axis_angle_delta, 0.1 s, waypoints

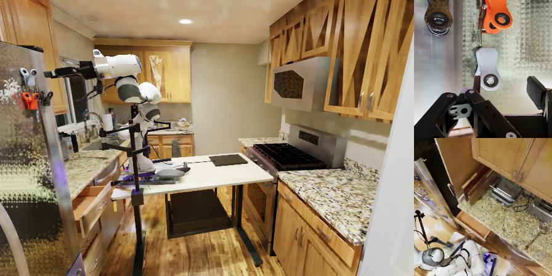R 199 675 725, 97 15 -18, -15 99 0, 55. Camera -204 1583 663, -24 -94 -24, -97 25 0

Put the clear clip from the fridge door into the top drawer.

position: 0.1 0.0 0.4; rotation: 0.55 0.00 0.84 0.5; gripper: 5.5
